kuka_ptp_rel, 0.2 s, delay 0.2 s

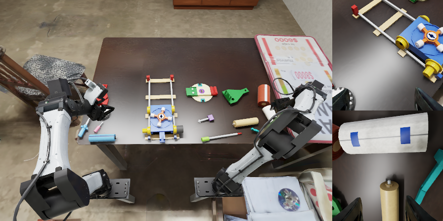R joints -47 113 96 -60 -10 36, 311 -547 118, 27 -5 -96, -95 -15 -26, 43. L joints 18 71 64 -56 42 51, 298 231 229, 54 -52 -66, -69 -72 1, 64. Camera -98 -2 843, 51 -2 -86, -2 -100 2

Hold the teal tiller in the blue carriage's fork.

R: PTP_REL {A1 -1.02, A2 1.38, A3 0.45, A4 -0.62, A5 1.42, A6 2.57}
R: GRIP(44.1)
L: PTP_REL {A1 0.06, A2 0.16, A3 0.33, A4 -0.22, A5 0.43, A6 0.04}
L: GRIP(64.2)
